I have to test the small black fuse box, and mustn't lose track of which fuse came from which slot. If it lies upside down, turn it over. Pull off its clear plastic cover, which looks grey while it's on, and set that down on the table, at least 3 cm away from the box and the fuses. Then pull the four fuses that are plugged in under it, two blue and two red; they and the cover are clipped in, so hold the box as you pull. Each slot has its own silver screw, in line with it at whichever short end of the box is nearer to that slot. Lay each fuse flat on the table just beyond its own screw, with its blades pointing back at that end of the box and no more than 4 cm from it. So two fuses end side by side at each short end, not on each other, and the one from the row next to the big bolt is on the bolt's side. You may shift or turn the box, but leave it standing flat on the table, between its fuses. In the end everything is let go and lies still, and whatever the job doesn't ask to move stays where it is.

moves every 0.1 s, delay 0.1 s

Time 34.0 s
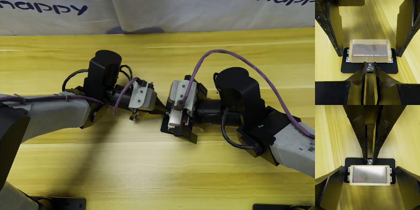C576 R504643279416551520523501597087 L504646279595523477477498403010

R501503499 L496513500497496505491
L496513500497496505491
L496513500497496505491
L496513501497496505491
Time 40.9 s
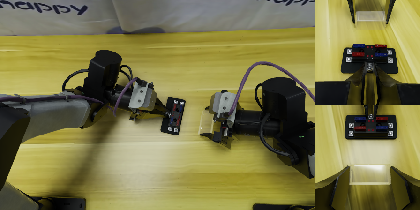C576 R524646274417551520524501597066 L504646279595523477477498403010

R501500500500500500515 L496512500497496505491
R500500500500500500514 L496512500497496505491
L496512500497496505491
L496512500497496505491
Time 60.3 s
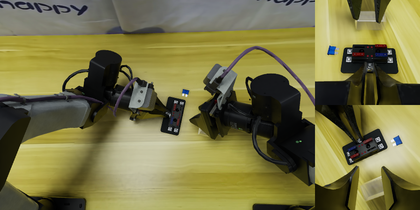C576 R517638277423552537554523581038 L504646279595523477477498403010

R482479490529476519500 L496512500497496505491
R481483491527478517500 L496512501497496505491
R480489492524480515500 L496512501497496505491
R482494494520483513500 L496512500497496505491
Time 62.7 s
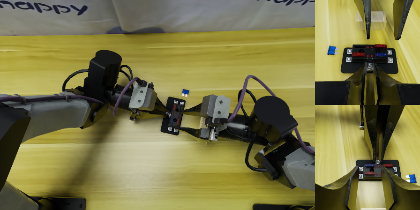C576 R507636274405522523524501597038 L504646279595523477477498403010

L496512501497496505491
L496512500497496505491
L496512500497496505491
R500504499 L496512500497496505491
R500506500 L496512501497496505491
R500509500 L496512500497496505491
R499509501 L496512500497496505491
R499508501 L496512500497496505491
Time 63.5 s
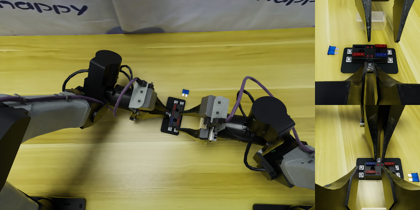C576 R507639273405523523524503597038 L504646279595523477477498403010

R499506502 L496512501497496505491
R499505502 L496512500497496505491
R498505502 L496512500497496505491
R498502502 L496512500497496505491
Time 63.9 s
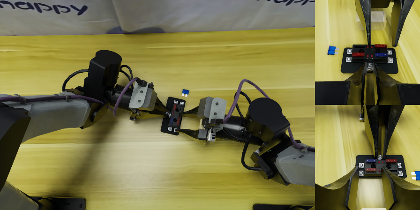C576 R507642273405523523524502597038 L504646279595523477477498403010

L496512501497496505491
L496512500497496505491
L496512500497496505491
L496512500497496505491
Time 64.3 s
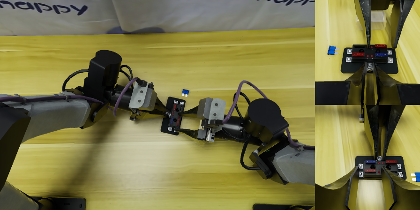C576 R507642273405522523524501597038 L504646279595523477477498403010

L496512501497496505491
L496512501497496505491
L496512501497496505491
L496512500497496505491
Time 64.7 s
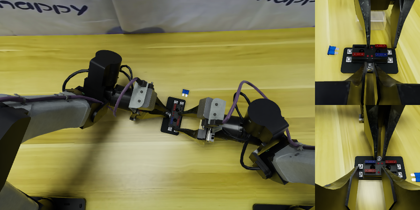C576 R507642274405522523524502597038 L504646279595523477477498403010

L496512500497496505491
L496512500497496505491
L496512500497496505491
L496512500497496505491
R501501499500500500462 L496512500497496505491
R501501500500500500462 L496512500497496505491
R500501500500500500480 L496512501497496505491
R501501499499500500483 L496512501497496505491
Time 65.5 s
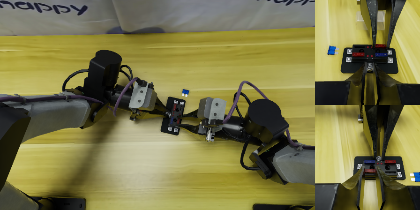C576 R507642274405522524524501597018 L504646279595523477477498403010

R501501499499500499483 L496512500497496505491
R500501499499500499483 L496512500497496505491
R500499500501500500490 L496512500497496505491
R499496501502499501490 L496512500497496505491
R498492501 L496512500497496505491
R497489502503499502490 L496512501497496505491
R497486503 L496512501497496505491
R497483504502500501490 L496512500497496505491
R497479504500500500490 L496512500497496505491
R497476503499500499490 L496512500497496505491
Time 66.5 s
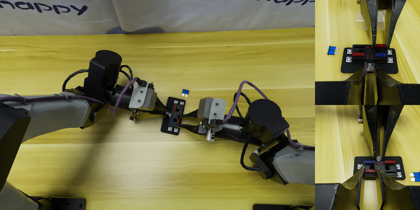C576 R507642274406523524525502597018 L504646279595523477477498403010

R496471503 L495512500497496505491
R497471503 L495512500497497505491
R498480499503495496490 L495512500497497505491
R499487496505491492490 L495512500497497505491
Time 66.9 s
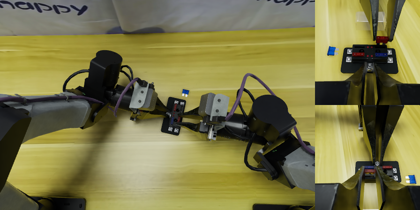C576 R507635274406524524525502597018 L504646279595523477477498403010

R499491492509485488490 L495512500497496505491
R500494487511481485490 L495512500497497505491
R501495483512478483490 L495512500497497505491
R502497480512476482490 L495512500497497505491
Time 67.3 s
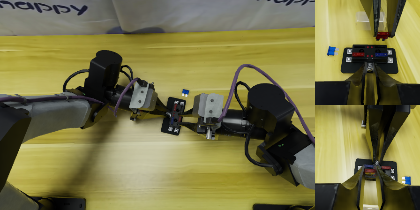C576 R507635273408535515513492599018 L504646279595523477477498403010

R504497478512476482490 L495512500497497505491
R505498477512475482490 L496512500497497505491
R506497476512476482490 L495512500497496505491
R507496479512476482490 L495512500497496505491
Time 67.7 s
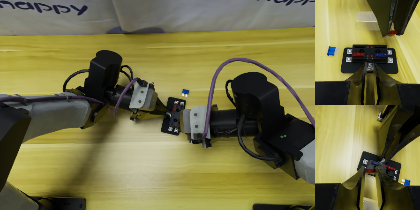C576 R507636268414551500490482598018 L504646279595523477477498403010

R508496481512477482490 L495512500497497505491
R508496483512478481490 L495512500497497505491
R508499483512478481490 L495512500497497505491
R509502484511478480490 L495512500497497505491
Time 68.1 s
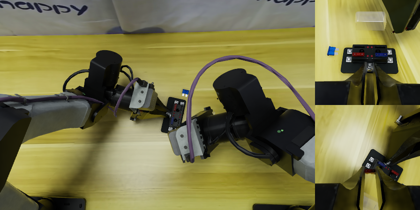C576 R507635264424565491466473590018 L504646279595523477477498403010

R510505486511479479490 L495512500497496505491
R510505487510479479490 L495512500497496505491
R509504488511479479490 L495512500497497505491
R508503490511479479490 L495512500497497505491
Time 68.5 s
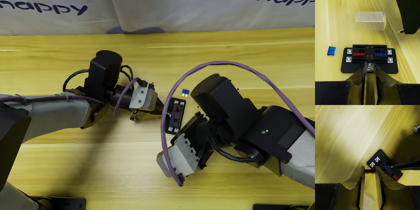C576 R507637260440579486444472578018 L504646279595523477477498403010

R508503491511479479490 L495512500497497505491
R508503493510479479490 L495512500497496505491
R508504494510479478490 L495512500497496505491
R507504495510479478490 L495512500497497505491
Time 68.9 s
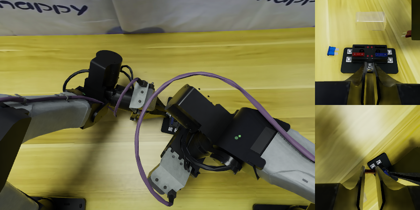C576 R506639259459590486425476562018 L504646279595523477477498403010

R507503495511479478490 L495512500497497505491
R508503496510480478490 L495512500497497505491
R510500498507485483490 L495512500497497505491
R510499499507486483490 L496512500497497505491
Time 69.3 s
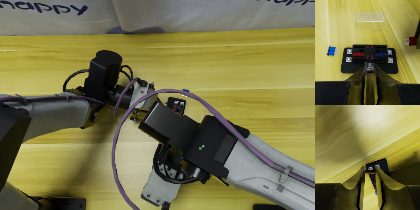C576 R504642257477597490412484545018 L504646279595523477477498403010

R510499498508484482490 L495512500497497505491
R507498497506486485490 L495512500497496505491
R508498497505488486490 L495512500497496505491
R510497499504489486490 L495512500497497505491
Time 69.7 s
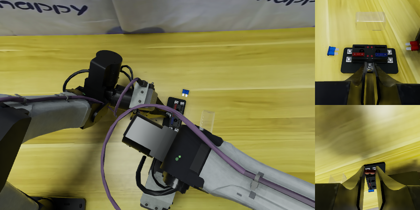C576 R504644257489599495406491534018 L504646279595523477477498403010

R509496500503492489490 L495512500497497505491
R510495498501494491490 L495512500497497505491
R511494498500496493490 L495512500497496505491
R510494498499496494490 L495512500497496505491
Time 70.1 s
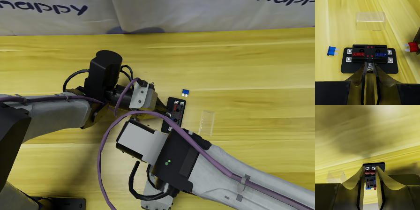C576 R504644257494600498405495530018 L504646279595523477477499403010

R509494497499497494490 L495512500497497505491
R509494497498497495490 L495512500497497505491
R508495497498497495490 L495512500497497505491
R508498496498498496490 L495512500497496505491
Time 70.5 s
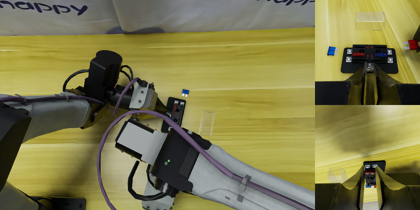C576 R505643257496600498404497528018 L504646279595523477477499403010

R507499497499499497490 L495512500497496505491
R505501498 L495512500497497505491
R502501499 L495512500497497505491
L496512500497497505491
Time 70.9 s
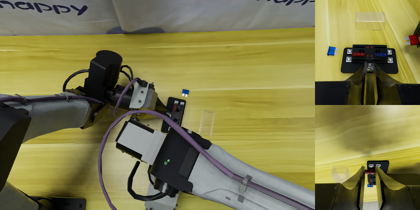C576 R506642257499600497404500526018 L504646279595523477477499403010

L496512500497497505491
L495512500497496505491
R500505498 L495512500497496505491
R500509496 L495512500497497505491
R500514495 L495512500497497505491
R499517496 L495512500497497505491
R496517498 L495512500497496505491
